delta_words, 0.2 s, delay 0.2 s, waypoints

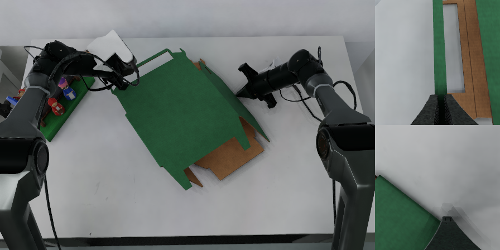R 139 834 482, -59 80 15, 63 56 -53, 0. L -165 740 502, 55 74 38, 57 1 -82, 9. Camera 850, -1 91 42, 100 1 0

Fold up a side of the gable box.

R left 4 near 3 ccw 1 L right 25 up 20 away 20 tipaway 0 close 9
